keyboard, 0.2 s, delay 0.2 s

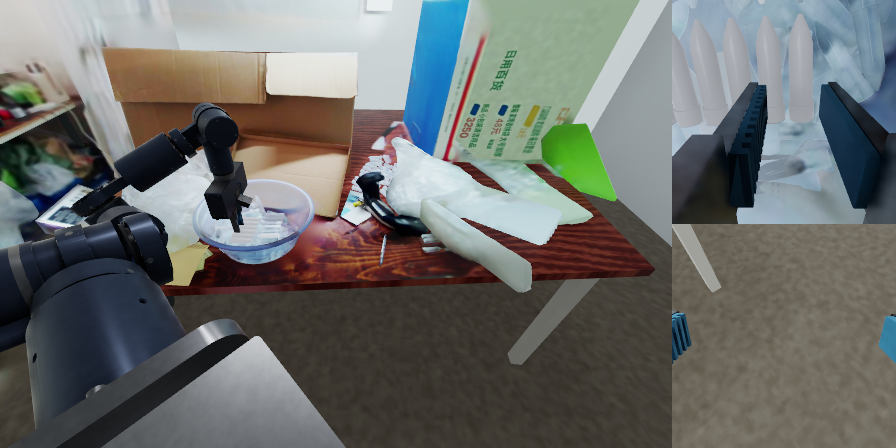R 688 709 11, 54 67 51, 67 2 -74, 92. L -276 528 632, 0 100 0, -6 1 -100, 24. Base. Head 47 40. Camera 640, 0 64 77, 100 -1 0

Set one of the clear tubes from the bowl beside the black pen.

R> x1 L> f7 s2 q1 x1
